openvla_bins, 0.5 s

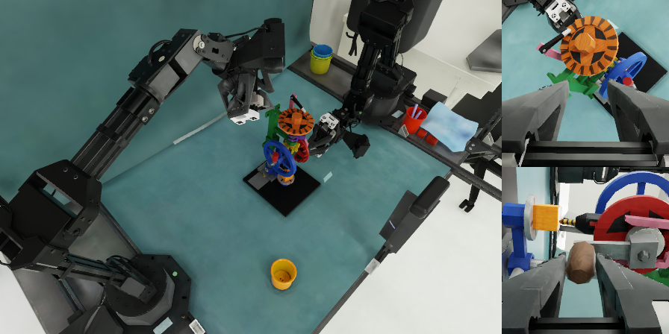R 152 -48 943, -72 56 -42, 8 -52 -85, 21. L 32 -137 658, 59 23 77, -1 96 -28, 31. Camera 824, 0 -60 -80

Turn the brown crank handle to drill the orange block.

114 104 127 129 129 126 41 128 128 128 128 128 128 114
